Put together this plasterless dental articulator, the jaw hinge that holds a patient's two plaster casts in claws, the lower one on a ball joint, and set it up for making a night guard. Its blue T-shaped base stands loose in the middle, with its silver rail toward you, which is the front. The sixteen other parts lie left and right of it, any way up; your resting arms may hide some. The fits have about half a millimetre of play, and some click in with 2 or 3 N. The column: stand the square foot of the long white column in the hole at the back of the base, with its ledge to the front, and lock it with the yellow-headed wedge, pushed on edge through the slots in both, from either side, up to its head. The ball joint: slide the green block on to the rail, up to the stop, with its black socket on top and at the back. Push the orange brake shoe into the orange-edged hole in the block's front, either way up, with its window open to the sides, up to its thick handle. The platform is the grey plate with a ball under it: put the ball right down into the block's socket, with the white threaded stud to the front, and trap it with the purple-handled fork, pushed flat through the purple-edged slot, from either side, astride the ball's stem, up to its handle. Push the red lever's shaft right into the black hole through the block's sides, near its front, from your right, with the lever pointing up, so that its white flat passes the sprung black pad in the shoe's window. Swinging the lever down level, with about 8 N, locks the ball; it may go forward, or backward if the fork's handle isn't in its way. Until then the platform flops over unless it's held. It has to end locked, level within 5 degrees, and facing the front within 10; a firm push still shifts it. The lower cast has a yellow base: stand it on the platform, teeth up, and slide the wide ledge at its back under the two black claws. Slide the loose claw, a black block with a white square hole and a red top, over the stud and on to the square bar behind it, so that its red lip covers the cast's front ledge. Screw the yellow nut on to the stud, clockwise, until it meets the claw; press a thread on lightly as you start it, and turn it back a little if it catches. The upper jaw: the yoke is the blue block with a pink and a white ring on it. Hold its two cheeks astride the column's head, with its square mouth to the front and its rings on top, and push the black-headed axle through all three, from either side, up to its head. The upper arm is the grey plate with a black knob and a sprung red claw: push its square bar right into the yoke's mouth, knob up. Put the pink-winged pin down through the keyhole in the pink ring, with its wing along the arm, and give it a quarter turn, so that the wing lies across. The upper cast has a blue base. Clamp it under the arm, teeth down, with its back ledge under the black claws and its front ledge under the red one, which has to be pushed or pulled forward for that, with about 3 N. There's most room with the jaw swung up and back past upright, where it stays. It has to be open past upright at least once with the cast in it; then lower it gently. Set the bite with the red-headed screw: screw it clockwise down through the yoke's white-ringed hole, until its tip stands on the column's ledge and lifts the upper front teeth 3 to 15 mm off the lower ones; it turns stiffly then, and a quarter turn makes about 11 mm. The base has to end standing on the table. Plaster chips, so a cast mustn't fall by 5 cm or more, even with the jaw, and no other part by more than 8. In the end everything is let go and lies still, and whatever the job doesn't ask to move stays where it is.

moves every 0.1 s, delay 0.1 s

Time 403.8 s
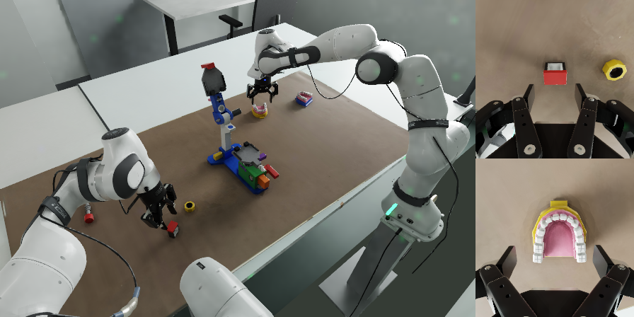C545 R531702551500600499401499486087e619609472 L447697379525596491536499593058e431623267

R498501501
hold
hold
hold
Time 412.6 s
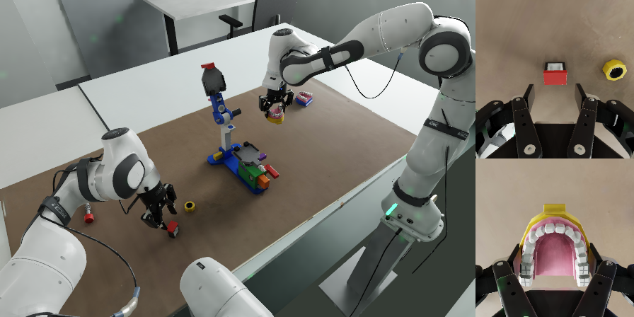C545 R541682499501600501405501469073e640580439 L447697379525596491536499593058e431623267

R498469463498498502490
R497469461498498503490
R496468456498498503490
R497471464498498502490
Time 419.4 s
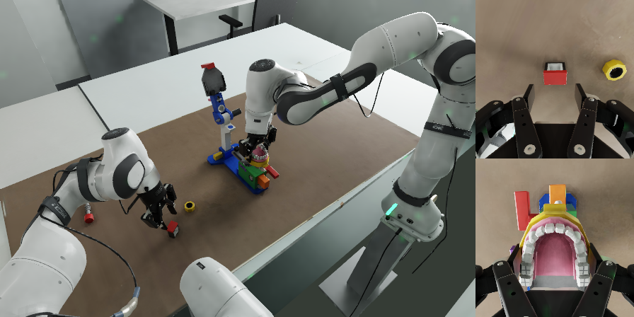C545 R518679434500600500418500443073e634580429 L447697379525596491536499593058e431623267

R492504503
R492503503
R491503503
R490503503
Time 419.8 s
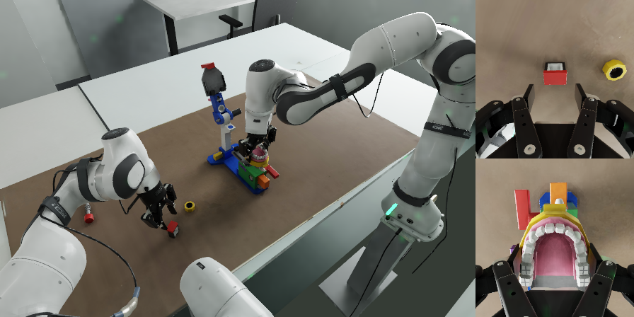C545 R518680435500600500418500443073e634580430 L447697379525596491536499593058e431623267

R490502504
R489502504
R488502504
R488501503
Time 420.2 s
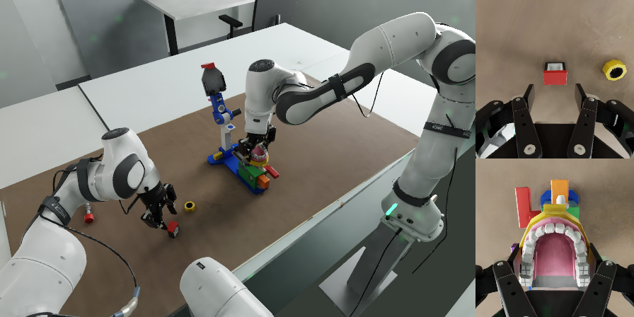C545 R518680436500600500418501443073e634581430 L447697379525596491536499593058e431623267

R488501503
R488501503
R488501504
R489502503
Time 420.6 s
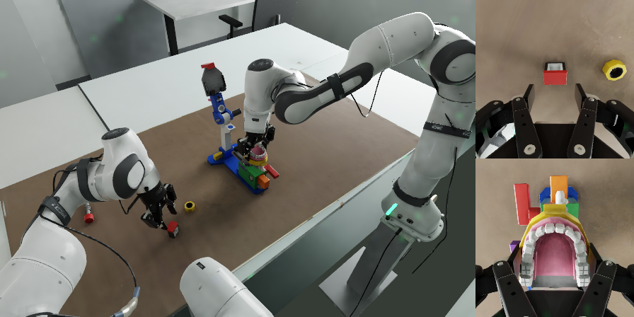C545 R517680437500600500418500443073e633581430 L447697379525596491536499593058e431623267

R490502502
R491502501
R492501501
R492501500
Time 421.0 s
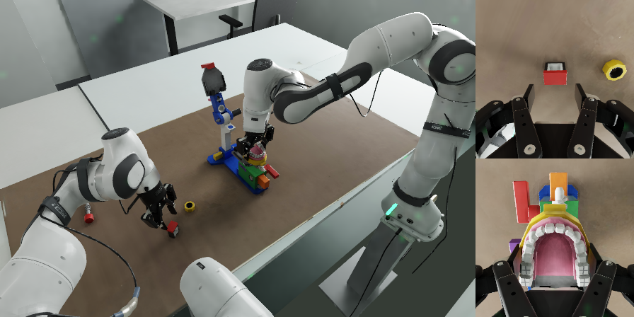C545 R516680438500600500418500443073e633581431 L447697379525596491536499593058e431623267

R493501500
R494501500
R496501500
R498501500
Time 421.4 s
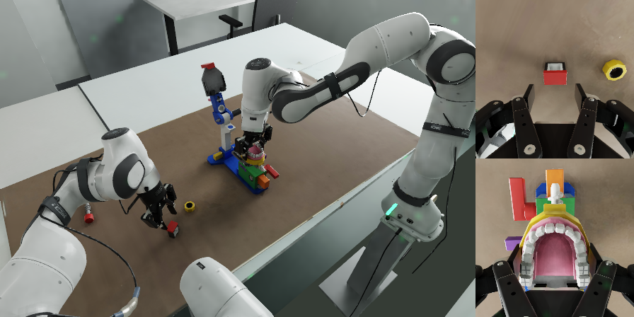C545 R515680438499600499418499443073e632582432 L447697379525596491536499593058e431623267

hold
hold
R501499500
R501498500
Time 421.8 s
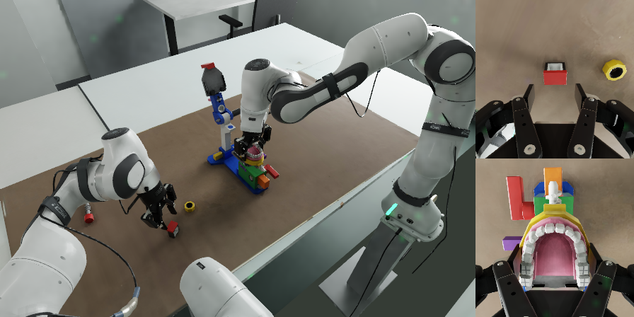C545 R514681438499600499418499443073e631582432 L447697379525596491536499593058e431623267

R502498500
R502498500
R502499500
R502499500
R502499500
R500499501
R499499503501499499490
R498499505
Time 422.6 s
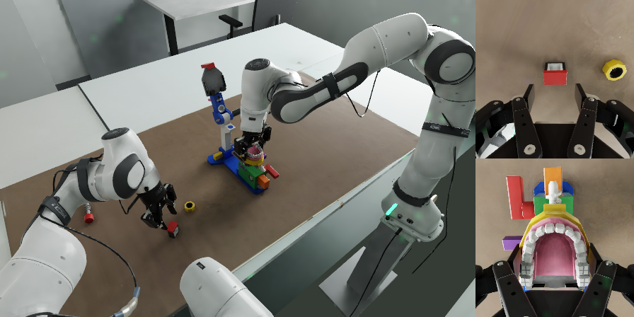C545 R514681438499600499418499442073e631582432 L447697379525596491536499593058e431623267

R497500506
R496501507
R496502507
R496503506
